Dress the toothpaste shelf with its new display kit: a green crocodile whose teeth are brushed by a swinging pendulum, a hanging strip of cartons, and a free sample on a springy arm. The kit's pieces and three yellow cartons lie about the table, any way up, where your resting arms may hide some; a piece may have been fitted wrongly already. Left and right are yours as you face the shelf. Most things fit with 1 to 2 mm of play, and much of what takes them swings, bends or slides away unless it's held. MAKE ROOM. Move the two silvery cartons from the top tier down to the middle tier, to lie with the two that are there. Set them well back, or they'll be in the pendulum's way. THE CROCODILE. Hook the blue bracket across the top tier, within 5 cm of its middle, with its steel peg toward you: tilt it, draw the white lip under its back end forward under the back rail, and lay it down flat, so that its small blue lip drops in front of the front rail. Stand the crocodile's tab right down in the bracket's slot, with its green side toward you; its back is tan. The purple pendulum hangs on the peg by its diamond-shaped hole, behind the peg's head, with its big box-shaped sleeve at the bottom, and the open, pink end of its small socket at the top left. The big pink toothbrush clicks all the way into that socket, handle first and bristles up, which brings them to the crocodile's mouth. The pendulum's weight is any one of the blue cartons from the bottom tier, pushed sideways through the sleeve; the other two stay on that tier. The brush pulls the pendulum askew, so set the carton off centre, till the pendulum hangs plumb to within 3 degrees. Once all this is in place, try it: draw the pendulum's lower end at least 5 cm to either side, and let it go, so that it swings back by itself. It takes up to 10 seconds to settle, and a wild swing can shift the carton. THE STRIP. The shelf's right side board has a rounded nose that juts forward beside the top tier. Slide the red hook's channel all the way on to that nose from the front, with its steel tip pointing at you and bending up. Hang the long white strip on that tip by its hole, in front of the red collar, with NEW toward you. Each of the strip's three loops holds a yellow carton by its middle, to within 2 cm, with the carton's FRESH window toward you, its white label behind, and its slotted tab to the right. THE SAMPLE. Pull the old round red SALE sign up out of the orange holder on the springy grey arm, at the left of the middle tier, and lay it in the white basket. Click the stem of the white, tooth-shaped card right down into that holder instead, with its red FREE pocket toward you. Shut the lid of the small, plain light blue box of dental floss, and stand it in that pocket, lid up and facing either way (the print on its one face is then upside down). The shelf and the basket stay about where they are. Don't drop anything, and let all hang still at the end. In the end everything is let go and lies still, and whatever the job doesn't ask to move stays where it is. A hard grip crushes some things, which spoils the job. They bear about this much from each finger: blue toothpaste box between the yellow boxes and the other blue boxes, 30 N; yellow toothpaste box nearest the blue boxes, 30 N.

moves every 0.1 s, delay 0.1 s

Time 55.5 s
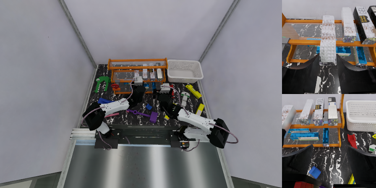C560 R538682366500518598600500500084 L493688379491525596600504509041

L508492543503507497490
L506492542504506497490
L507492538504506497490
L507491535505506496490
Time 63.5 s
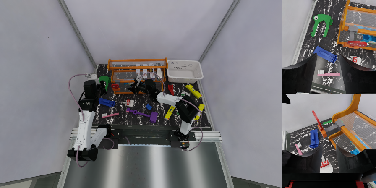C560 R471686373408509539540510591035 L423669356480554582597502523058

R477486504506484505500 L483501487492506499500
R478487505506484505500 L483501488493506498500
R475486507506484505500 L477499488493503498500
R478490507506485504500 L477498489494502498500
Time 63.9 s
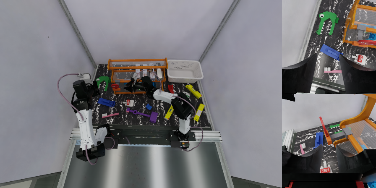C560 R463684373403505526526509596035 L413667353478558579597502525058

R486492505505489503500 L493500492495505498500
R486492504504489503500 L503502494496506498500
R486493504504489502500 L509501494498506499500
R485494505504489502500 L509500495498504499500
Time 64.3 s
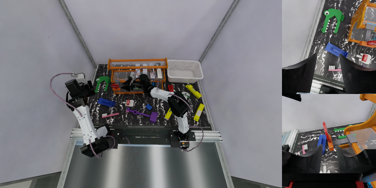C560 R458683373401502515516508598035 L407667352479561576597503525058

R490497504503492501500 L508499495499503499500
R492499503502493501500 L507499495
R492498503502493501500 L507499495
R490497505503493501500 L507499495
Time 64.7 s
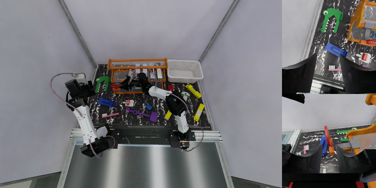C560 R455683373400501509509507599035 L408668352480561576597503524058

R489497504503492501500 L506499495
R489498503502492501500 L506499495
R492499503502493501500 L506499495
R495500503502495501500 L506499495
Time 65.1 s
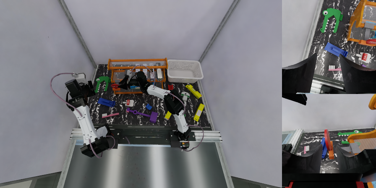C560 R452682374400500503503506600035 L408668352480561576597503523058

R498500503502497501500 L506499495
R498498503502498501500 L505498496
R499498504 L505498496
R499498504 L505497496
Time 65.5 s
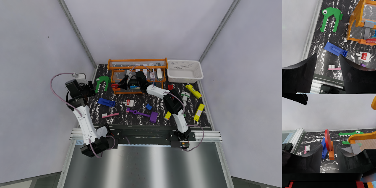C560 R451682373400500502502507600035 L408668352481562576597502523058

R499498505 L504498496
R499498505 L505498497
R500498505 L504498497
R499498505 L504498497
R499498504 L504498497
R499498504 L504497497
R499498505 L504498497
R500498505 L504498497
R500498505 L504498497
R499498504 L504498497
R499498504 L504498497
R499498504 L504498497
R500498505 L503498498
R500498505 L503499499
R499498504 L502500500
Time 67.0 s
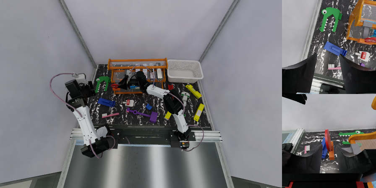C560 R451682373400500501501507600035 L409667351481562576597502522058

R498498503
R498497503
R499498503
R500498502
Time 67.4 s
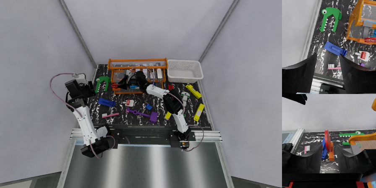C560 R451682373400500500500506600035 L409667351481562576597502522058

R501499502
R501498502
R501499502
R501499503
R501499503
R501499503
R491501501503500500500
R484502500505500499500
R480504499506500499500
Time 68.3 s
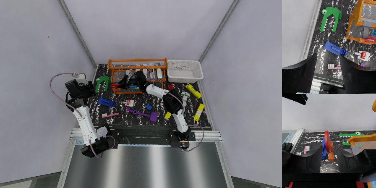C560 R450682374400499500500504600035 L409667351481562576597502522058

R480505497504500498500
R481505495
R483503497
R490503499
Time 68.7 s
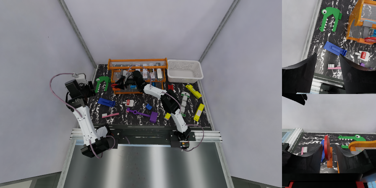C560 R444682373400500498498500600035 L409667351481562576597502522058

R491502500
R491502500
R489501500500502500500
R488501499
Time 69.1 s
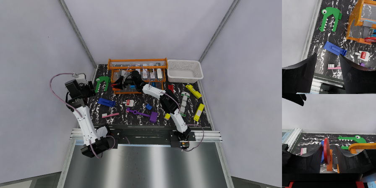C560 R442682373400500498498499600035 L409667351481562576597502522058

R489502498
R492502499
R495501499
R497501500
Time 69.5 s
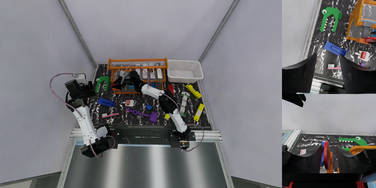C560 R440682373400500498498499600035 L409667351481562576597502522058

R497501500
R497501500
R497501500
R497501500
R498501499
R498501499
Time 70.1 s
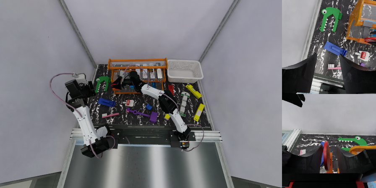C560 R439683373400500499499499600035 L409667351481562576597502522058

hold
hold
R500500500500500500465
R500500500500500500465
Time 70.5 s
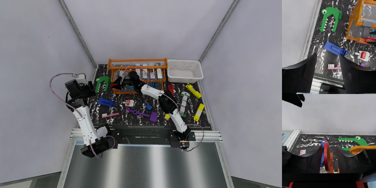C560 R439683373400500499499500600028 L409667351481562576597502522058

R500500500500499500479
hold
hold
hold
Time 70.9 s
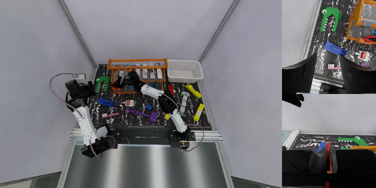C560 R439683373400500500500499600006 L409667351481562576597502522058

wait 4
R502494501
R503488503500501500496
R503482504501501501495
R503477504
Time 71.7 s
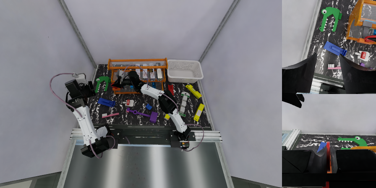C560 R439682373400501500500499600006 L409667351481562576597502522058

R503472503502501503496
R503467503503501504495
R503463503504501505495
R503458504505501506496
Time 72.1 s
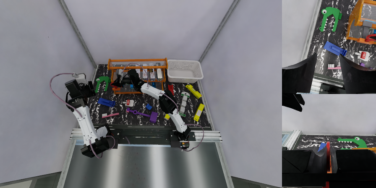C560 R438679374400501500500499600006 L409667351481562576597502522058

R504467503504501504495
R505477502503501503495
R505487502
R505489502
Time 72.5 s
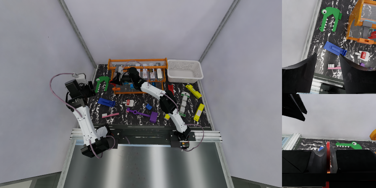C560 R438672374400497499499496600006 L409667351481562576597502522058

R506488502
R505488502
R505488502
R505488502
R505488502
R505488502
R505488502
R505488501
R504489500
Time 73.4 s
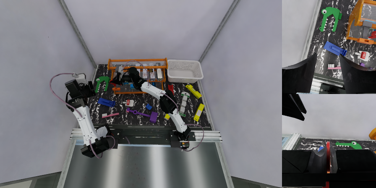C560 R438672375400497500500497600006 L409667351481562576597502522058

R503489499
R503489498
R503489498
R503489498
R503489498
R503489498
R503489498
R502490498
R502494499
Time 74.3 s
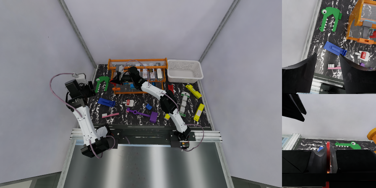C560 R439670375400497500500496600006 L409667351481562576597502522058

hold
hold
hold
R515502503497504501495 L508503499498504502517
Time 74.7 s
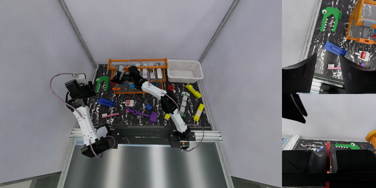C560 R439669375400496500500495600006 L409667351481562576597502522058

R530503506494507502495 L516506499496509504517
R542501509492510504495 L523509498494513505512
R533491510495509506495 L516508496494509505500
R532487511496510508496 L514509494494509506500
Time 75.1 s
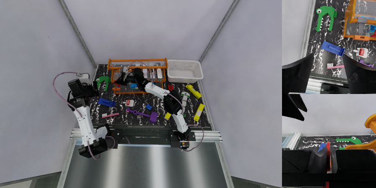C560 R448673375400498505505502600006 L414668352488564576599504512074

R532490509495510508495 L514509493493509507500
R539498509492512507495 L518510494492511508500
R530497509494510506496 L514508494494509506500
R532495512494511506495 L513508494494508506500
